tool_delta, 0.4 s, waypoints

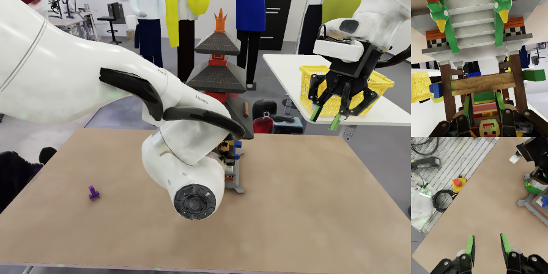R 278 262 447, -29 93 -24, -64 0 77, 42. L 31 435 548, 12 41 91, -99 0 13, 40. Camera 577, 1 57 82, 100 -2 0

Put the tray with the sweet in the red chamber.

R500500500500500500499 L499502478499500500496
